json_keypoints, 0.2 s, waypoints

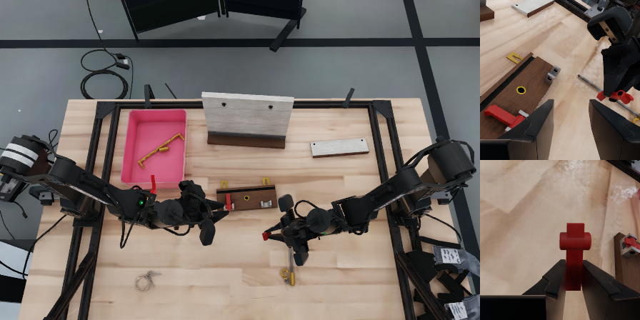R -80 -66 62, -3 86 -51, 87 28 41, 11. L -30 62 122, 24 -87 -43, -82 -42 39, 25. Camera -305 10 1041, 41 0 -91, 0 -100 -1
{"right": {"points": [-75.8, -169.3, 123.1, -93.2, -70.3, 55.8, -66.5, -61.9, 68.3]}, "left": {"points": [-58.6, 166.9, 172.9, -48.4, 52.9, 130.5, -11.7, 71.6, 112.8]}}

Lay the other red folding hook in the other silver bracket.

{"right": {"points": [-68.1, -166.9, 127.1, -82.0, -69.4, 57.7, -65.1, -62.9, 66.3]}, "left": {"points": [-52.1, 172.6, 177.4, -34.8, 60.9, 131.6, -2.6, 82.5, 111.8]}}
